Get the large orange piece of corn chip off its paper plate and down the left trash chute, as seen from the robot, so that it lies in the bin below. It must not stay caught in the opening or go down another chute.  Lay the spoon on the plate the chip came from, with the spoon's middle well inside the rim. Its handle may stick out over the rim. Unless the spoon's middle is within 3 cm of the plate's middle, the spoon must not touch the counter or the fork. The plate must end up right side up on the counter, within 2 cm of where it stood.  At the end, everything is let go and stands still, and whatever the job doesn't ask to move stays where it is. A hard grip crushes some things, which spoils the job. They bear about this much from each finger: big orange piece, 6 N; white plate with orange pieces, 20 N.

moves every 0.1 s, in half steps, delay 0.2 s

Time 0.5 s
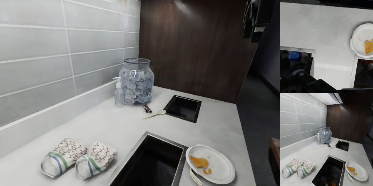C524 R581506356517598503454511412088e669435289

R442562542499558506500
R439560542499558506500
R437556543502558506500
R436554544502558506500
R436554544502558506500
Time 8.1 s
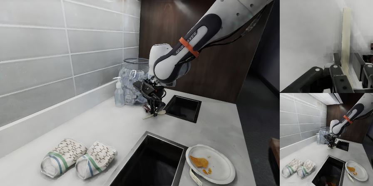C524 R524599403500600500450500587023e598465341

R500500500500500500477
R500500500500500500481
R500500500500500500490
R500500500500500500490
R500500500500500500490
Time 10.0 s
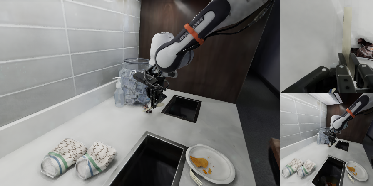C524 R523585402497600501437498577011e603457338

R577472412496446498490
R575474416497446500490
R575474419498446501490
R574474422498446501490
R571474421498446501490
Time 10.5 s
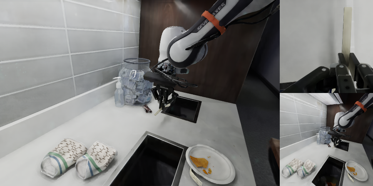C524 R534582388499600497413500549011e612448332

R571472421498446501490
R571472421498446501490
R571474421498446501490
R571474424498446501490
R571474424498448501490
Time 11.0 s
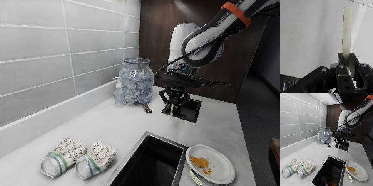C524 R542579378499600494402501519011e619442327

R572474426500448500490
R572474426500448500490
R572476426500446500490
R572476426499446498490
R572476429499450498490
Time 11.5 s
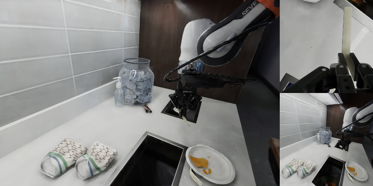C524 R551577365501600492402500481011e626437319

R568476434499454498490
R562478443499462498490
R557480449499468496490
R550482454499474496490
R544484456499478496490
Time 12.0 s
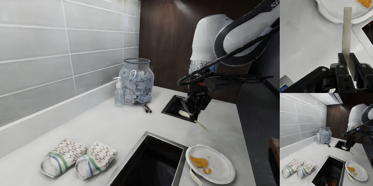C524 R557575358502600492410499457011e632434313

R542486460499480496490
R537486463499484496490
R537488466499486496490
R537488466499486496490
R537488466499486496490
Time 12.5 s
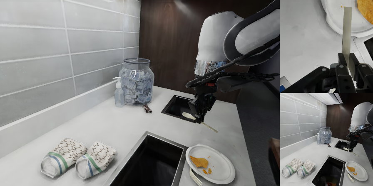C524 R561574354504600492415499447011e635433309

R532488469499490496490
R530488473499494496490
R526490478
R525490480
R525492480
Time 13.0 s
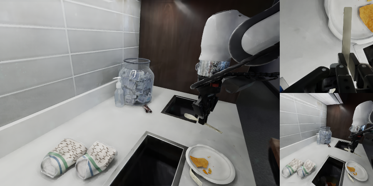C524 R562573352505600492419499442011e637433308

R525492480
R521492485
R515492489
R508496494
hold
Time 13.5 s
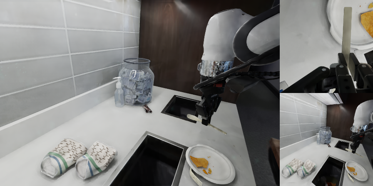C524 R565572350506599492419500441011e639433306

hold
R497502502
R497502502
R495502504
R495502504
R495502504
R495502504
R495502504
R495502504
R495502504
R495502504
R497502502
hold
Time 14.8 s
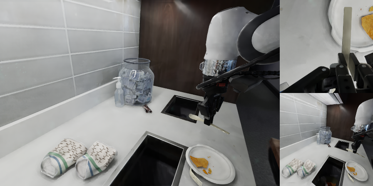C524 R565572349506599492419500441011e640432305

hold
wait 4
R508500494496494498490
R513502488491486494490
R525504477483476487490
R531506471477466482490
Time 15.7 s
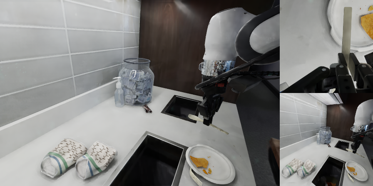C524 R566572349508599491419501441010e639433306

R531508468475460479490
R531510468472458475490
R529512469474456474490
R529512472475454472490
R526514474478452469490
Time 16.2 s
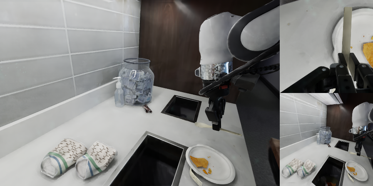C524 R573573342526594478435500424010e634434309

R524514475479452468490
R520516476481452467490
R517516476481452467490
R514516475484452464490
R512516476484452464490
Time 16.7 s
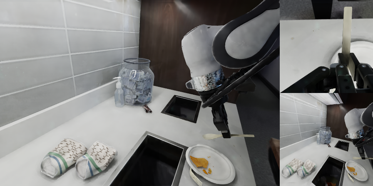C524 R578575335550584477457501410010e624437315

R510516476487452465490
R508518477489452464490
R503524483492458469490
R497528490494466475490
R496528495496474481490
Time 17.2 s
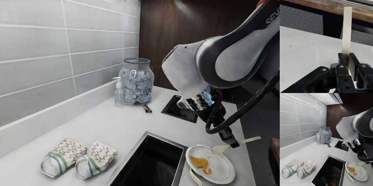C524 R580579329571570487481501402010e613443319

R497522502498482487490
R497518507499488491490
R497514510501490494490
R497514510500492497490
R496514508500492497490
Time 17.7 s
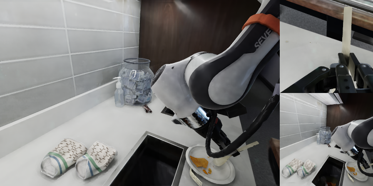C524 R580583328576565491488500401010e606448322

R496516508500494497490
R496512508502494499490
R499508508502494499490
R499506508503494500490
R499506508503494500490
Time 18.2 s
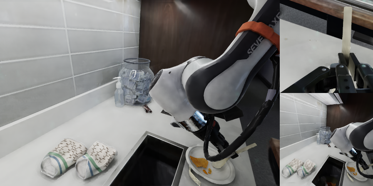C524 R580585328576564491489499401011e604449323

R499506508503494500490
R499506508503494500490
R497506507
R498504504
R497504502
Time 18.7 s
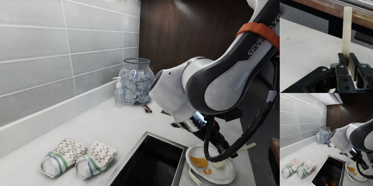C524 R580585329577564493491500400010e604450323

R497504502
R497504502
R498502501
R490504503
R482506503
R475504503
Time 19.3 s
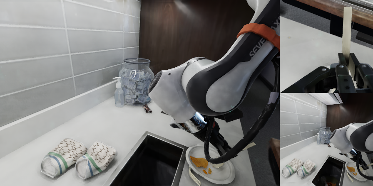C524 R580585329577564493492500400010e603450323

R472504503
R471502501
R471500501
R472498503
R474496502
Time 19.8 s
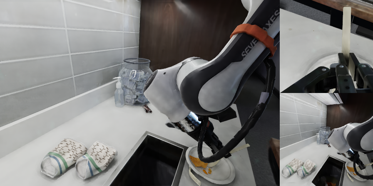C524 R574586329575565494492500400011e601452323

R474494502
R477492502500500493490
R477492502500500493490
R477490502500500493490
R478486501
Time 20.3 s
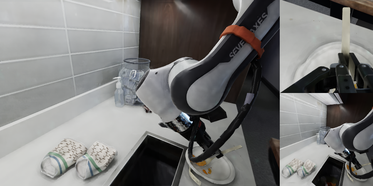C524 R568587330575566494492500400011e598454324

R480480502
R481472501
R481466501
R480462502
R478462501
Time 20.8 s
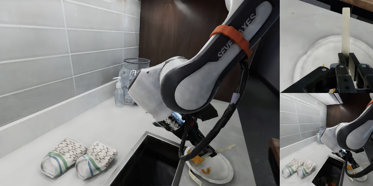C524 R563586331575566494492500400011e596456324

R473466500
R467472499498502494490
R476478498498502494490
R478484496498502494490
R480486497498502494490
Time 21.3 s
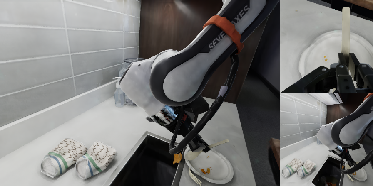C524 R557583332575566494492501400011e595458324

R480486497498502494490
R480484497498502494490
R485484496500502493490
R490472497500502493490
R495462496500502493490
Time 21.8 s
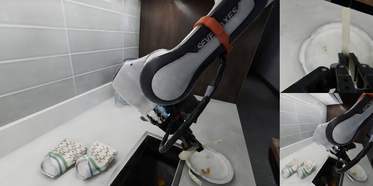C524 R553583332575566494492500400011e593460325

R500462497498502494490
R502468496
R506474495
R508476494
R510478493498500494490
